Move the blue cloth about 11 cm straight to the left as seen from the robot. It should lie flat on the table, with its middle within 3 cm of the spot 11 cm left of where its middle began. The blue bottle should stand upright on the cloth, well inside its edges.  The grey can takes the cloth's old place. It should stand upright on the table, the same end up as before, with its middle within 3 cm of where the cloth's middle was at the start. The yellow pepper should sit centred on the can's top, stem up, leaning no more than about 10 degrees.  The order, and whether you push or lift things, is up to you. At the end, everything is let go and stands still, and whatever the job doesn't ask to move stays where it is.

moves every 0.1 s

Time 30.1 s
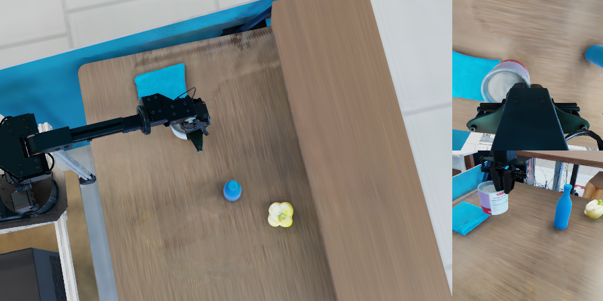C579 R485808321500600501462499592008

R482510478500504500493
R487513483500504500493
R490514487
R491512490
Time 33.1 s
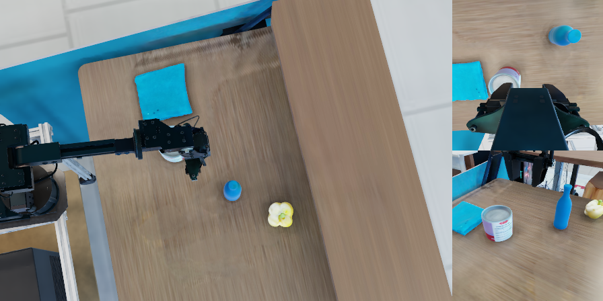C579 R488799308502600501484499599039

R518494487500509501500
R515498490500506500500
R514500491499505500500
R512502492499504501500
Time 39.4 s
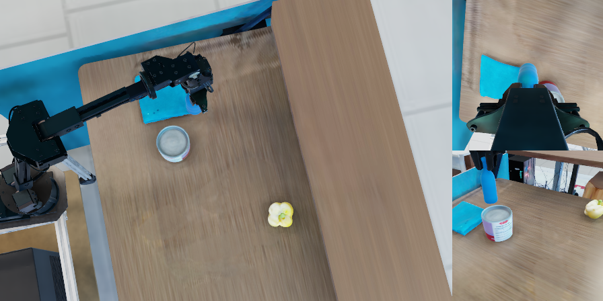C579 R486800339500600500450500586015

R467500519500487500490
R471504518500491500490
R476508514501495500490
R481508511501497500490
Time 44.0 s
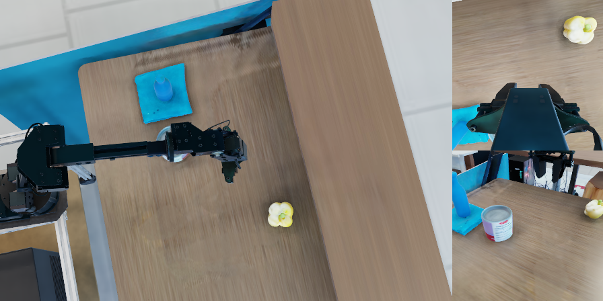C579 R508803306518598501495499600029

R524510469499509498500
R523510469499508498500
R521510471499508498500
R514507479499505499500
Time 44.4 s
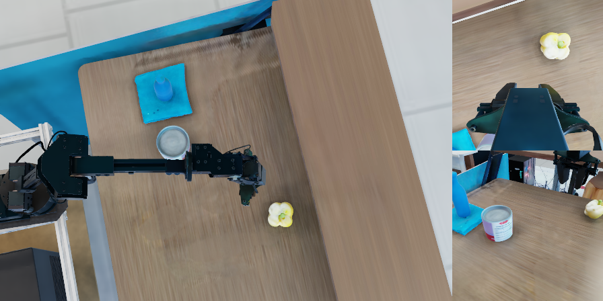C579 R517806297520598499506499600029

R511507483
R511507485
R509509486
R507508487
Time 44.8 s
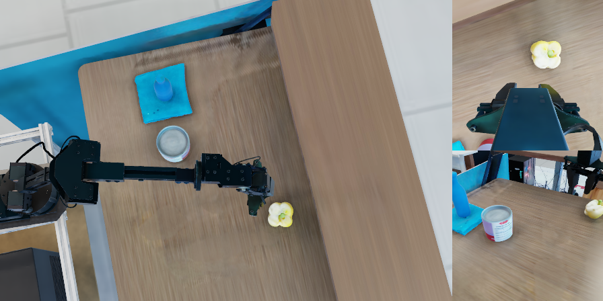C579 R520809293521598499508500600029

R506506489
R505504491
R505505492
R505504492
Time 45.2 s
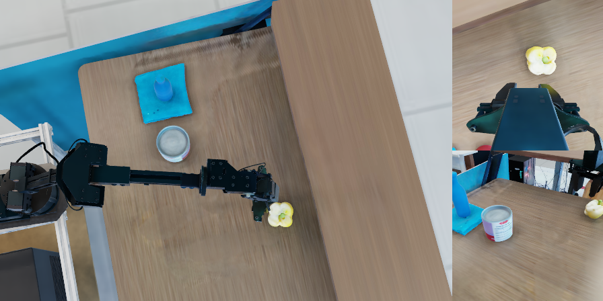C579 R523810290521598498508500600029

R504504491
R503503492
R502502495
R501500496
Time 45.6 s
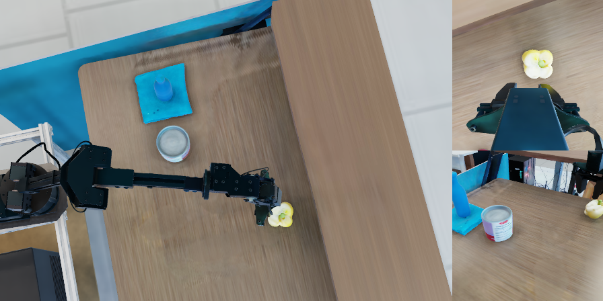C579 R524812289521598498509500600029

R500500496
R500499497
R500499498
R501500498
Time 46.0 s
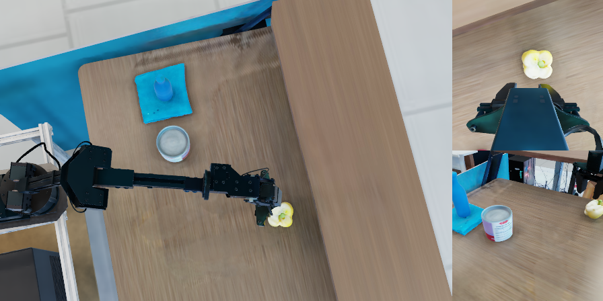C579 R524811288522598498508500600029

R500500498
hold
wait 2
R508502491
R515504483
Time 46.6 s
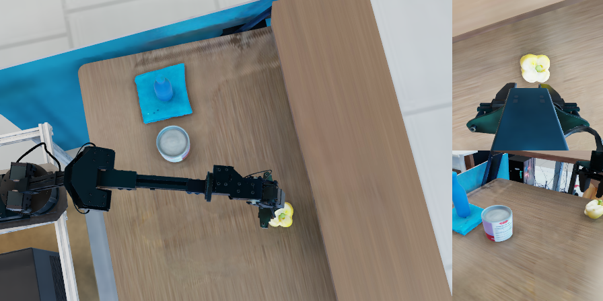C579 R526811287523597497507501600029

R517512480
R515521482501502502500
R510520492
R505518498
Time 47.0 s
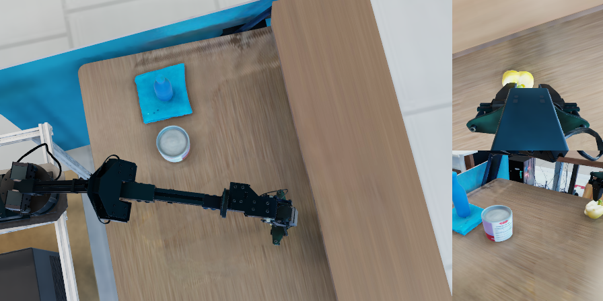C579 R531817280521598497509502600029

R502510501501500500471
R501506503501499500471
R500505503501500501486
R500504502
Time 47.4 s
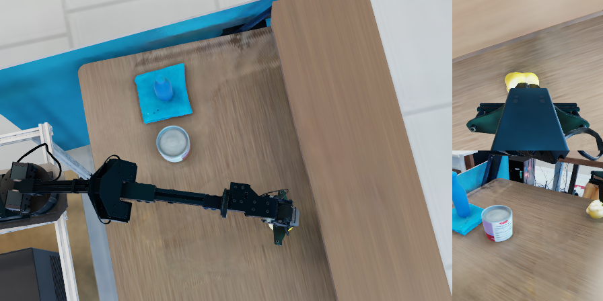C579 R532816280523597497508501600000

R500504502
R500505502
R499497502
R499487502
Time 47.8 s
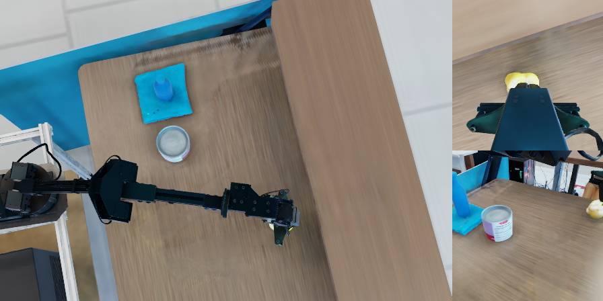C579 R532816280522598497508501600000

R496478503
R494469504
R497474504
R500484502500500497500
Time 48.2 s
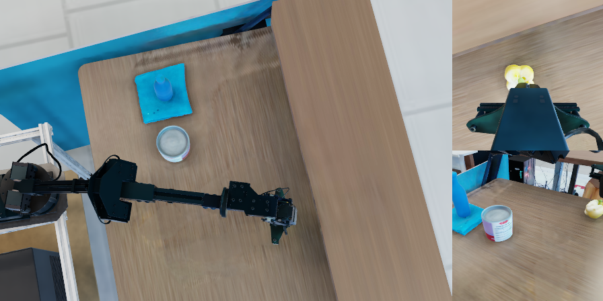C579 R530812280518598498508501600000

R501490501
R500492501
R500493501
R500493501
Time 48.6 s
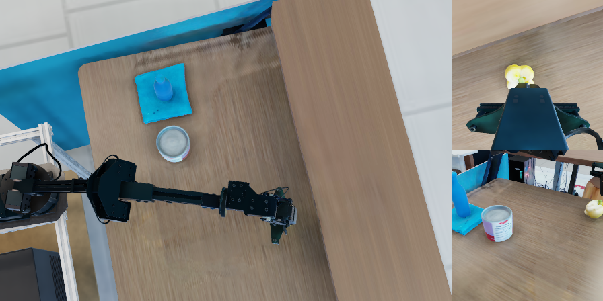C579 R530811280519598498508501600000

R501494501
R500497500
hold
hold
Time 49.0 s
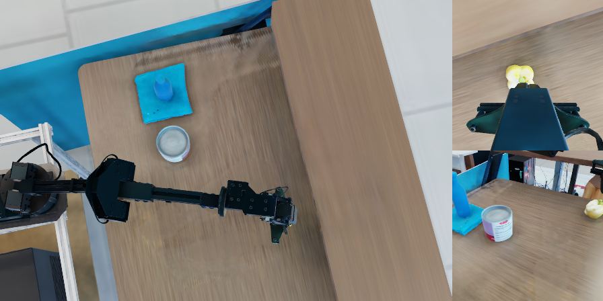C579 R530810280520598498508501600000

hold
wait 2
R497501504500500500514
R493502507499500500509
R491500508499500500522
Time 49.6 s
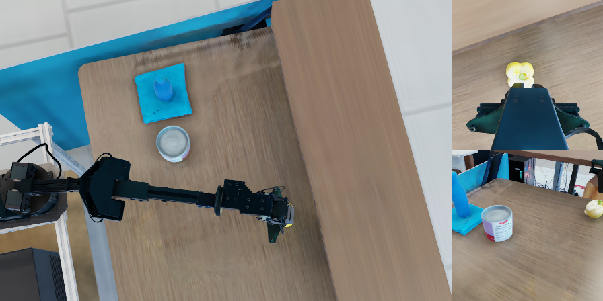C579 R528810281521598498509501600013

R491501507500500500516
R493501508500500500509
R494501507
R495501506
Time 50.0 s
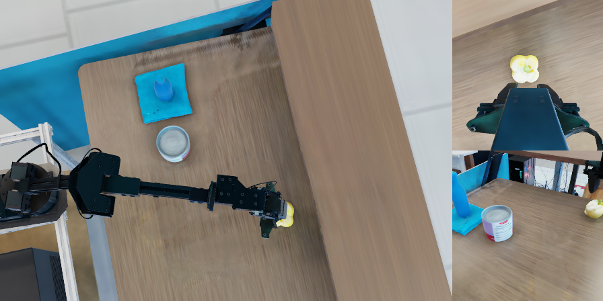C579 R526810283520598498509500600025

R495501506
R495502507
R497501504
R499501502
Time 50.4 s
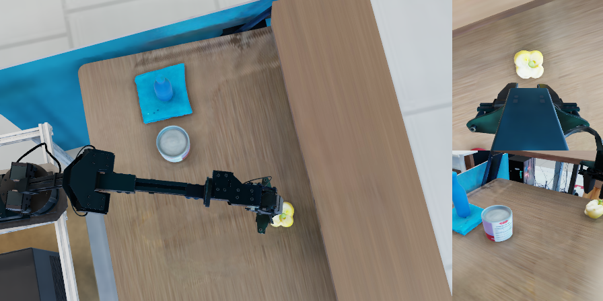C579 R524810285520598498509500600025

hold
hold
hold
hold
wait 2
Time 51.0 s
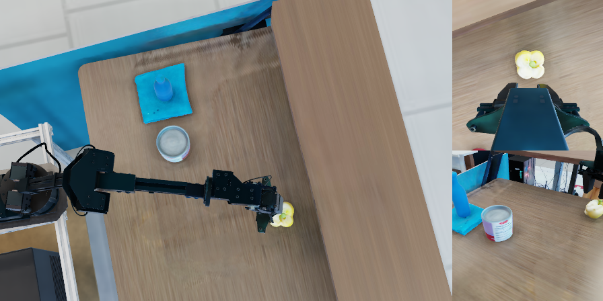C579 R524810285521598498509500600025

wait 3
R512503493499500497500
R521506489499499495500
R516505490499500496500
R511513492
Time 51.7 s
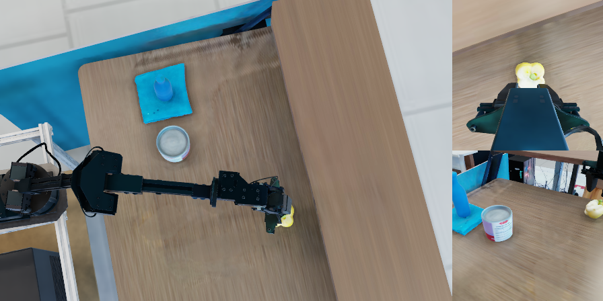C579 R529811285525597498509500600025

R510514493500499499500
R509515493
R507512492
R506509492499499499500
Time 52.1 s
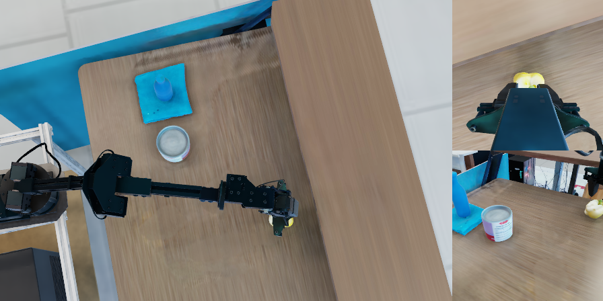C579 R533815284527596498508500600025

R503509494
R501509496
R499509497
R500509497
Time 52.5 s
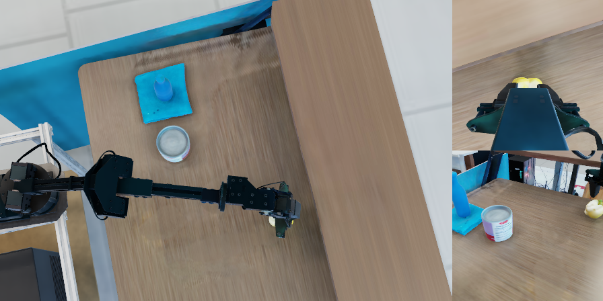C579 R534816284530595497508500600025

R499509497
R499506496
R499506497
R500504497
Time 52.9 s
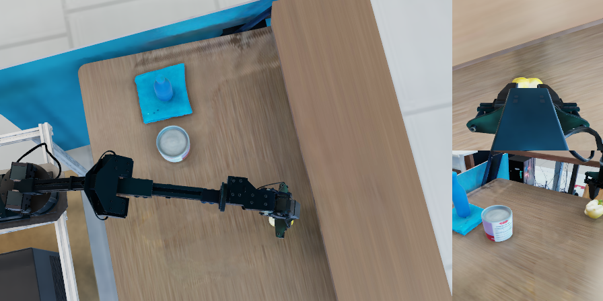C579 R534818284530595497508500600025

R499503497
R499503497
R499504496
R499502497
R499503498
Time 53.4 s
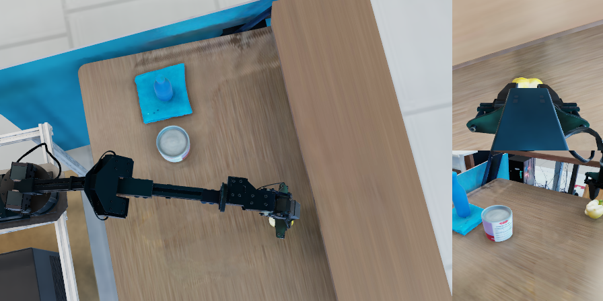C579 R534818283530595497507501600025

R500502498
R500502499
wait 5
R500500499500500500474
R500501499500500500474
R499502500500500501485
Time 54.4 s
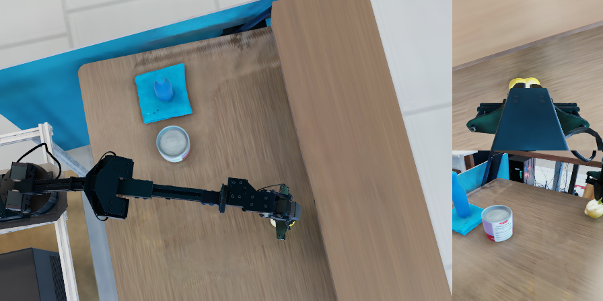C579 R535817283531595497508501600006

R499502501500500501495
R500501501500500500495
R500501501500500500495
R499492501
R499484501
R498472502
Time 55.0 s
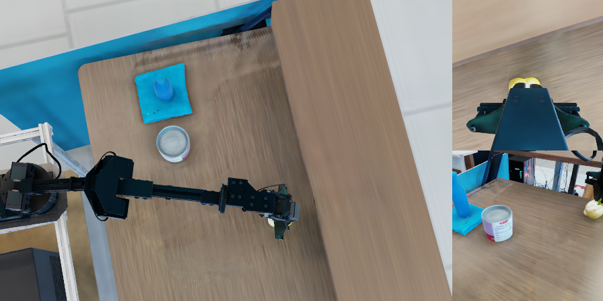C579 R533817283527596498508500600006

R496463504
R500468503500501497495
R502482503500500497495
R501488503500500497495
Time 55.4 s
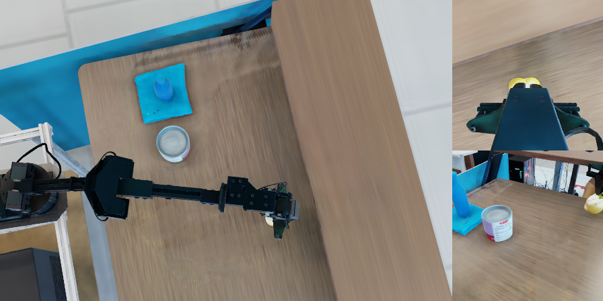C579 R532813283525597498507500600006

R501489502
R502489503500500497495
R502488503499500497495
R501492502
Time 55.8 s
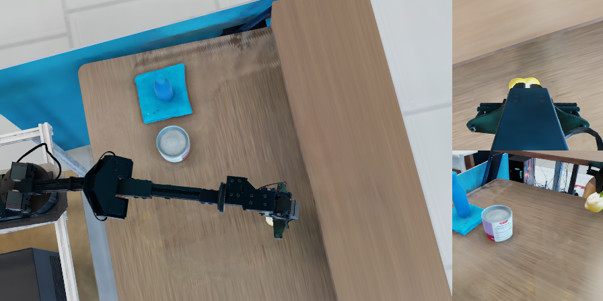C579 R532811283526597498507500600006

R501494502
R500498500
hold
hold
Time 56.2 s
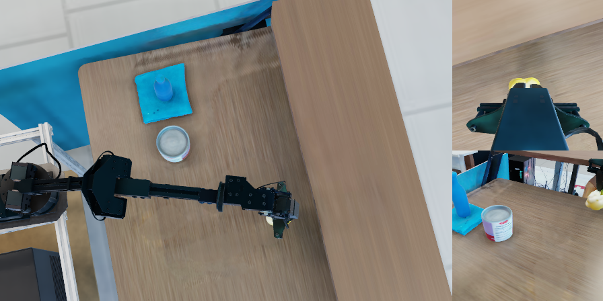C579 R532810283527596498508500600006

hold
hold
R492498506500498500495
R485495511500496500495
R477490516500494500495
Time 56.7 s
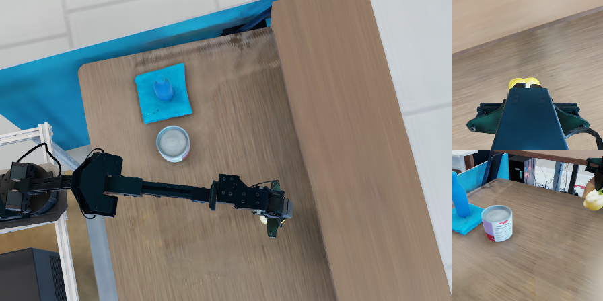C579 R528809284527596498507500600006

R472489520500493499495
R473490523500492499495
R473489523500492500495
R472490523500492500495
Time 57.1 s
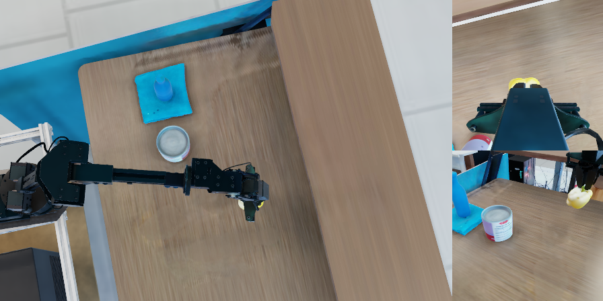C579 R517805291527596499499501600003

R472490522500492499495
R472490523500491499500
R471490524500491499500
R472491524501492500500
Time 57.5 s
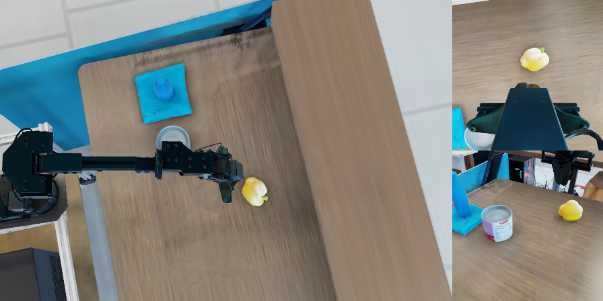C579 R506801299527596501489502599000

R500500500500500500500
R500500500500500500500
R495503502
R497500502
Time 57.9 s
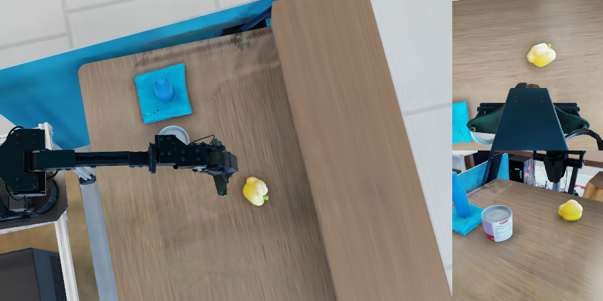C579 R504801301527596502487502599000

hold
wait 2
R509503496501508501514
R519506492501516501509
R528509489501517501518
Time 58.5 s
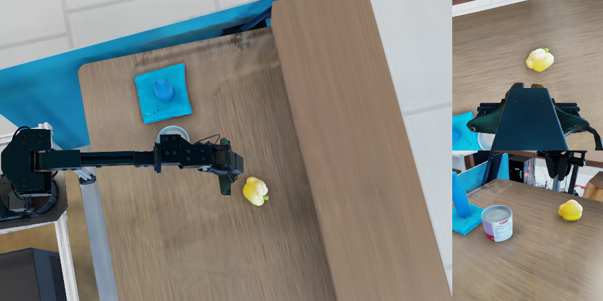C579 R509800301529596501500499600012

R532515486500516502512
R525513486499512502507
R524516486499512501505
R528518486499516501505
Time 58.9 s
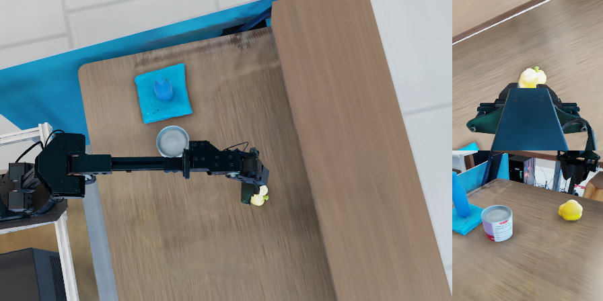C579 R520804297528596496520498598024

R522516488499512502500
R518525490500508504500
R517528490501508505500
R515526491501507505500
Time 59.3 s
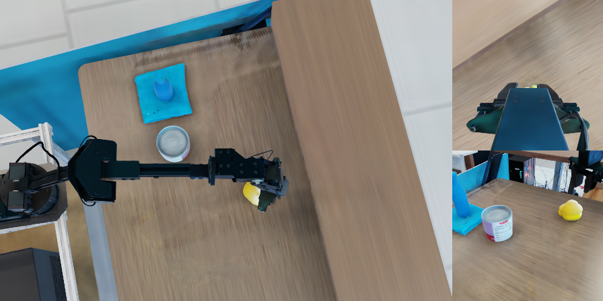C579 R528811294524597494531499595025

R507526494501504506500
R502523497501502506500
R500519498502501505500
R501516499502501504500
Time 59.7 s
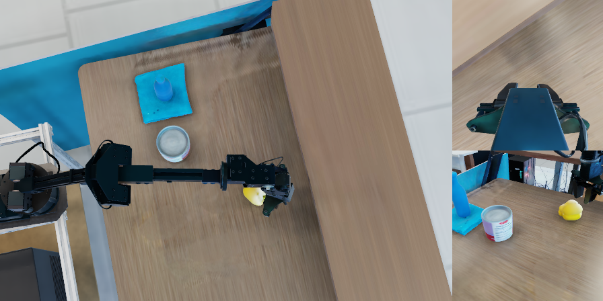C579 R529819292517598493534501594025

R500513497501501504500
R500511499502500503500
R500511500502500503500
R500510499502501503500
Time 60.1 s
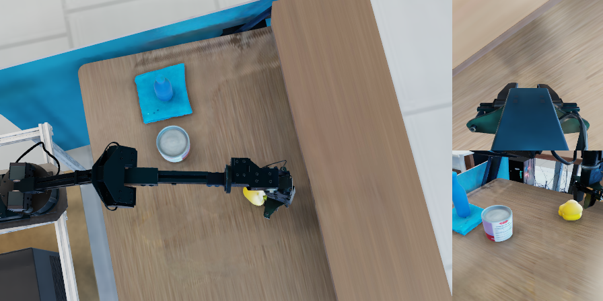C579 R530822292513599494534501594025

R500510500502501503500
R500510500502500503500
R500507499
R500504500
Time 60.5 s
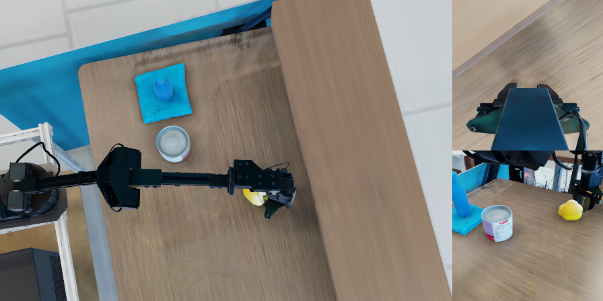C579 R530825292511599495535501594025

R499502500
R499503501
R500502499
R500502500
R499502500
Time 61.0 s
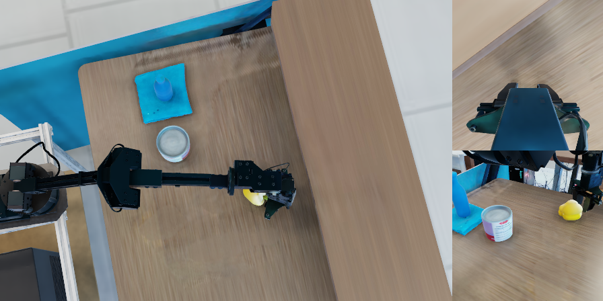C579 R530825292510599496535500594025

R499502499
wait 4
R496500501
R493499500
R492498500500501501500
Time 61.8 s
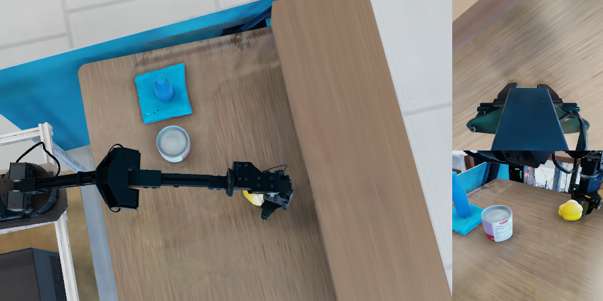C579 R528827292507600496535501594025

R493494500
R495494500500500499489
R497495500500500499489
R499496501500500499479
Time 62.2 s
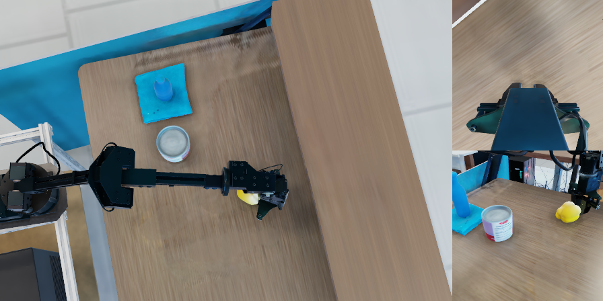C579 R525826292507600496535501594012

R500497500500501499484
R500497500500501499493
R501497500500500499495
R501497500500500499495
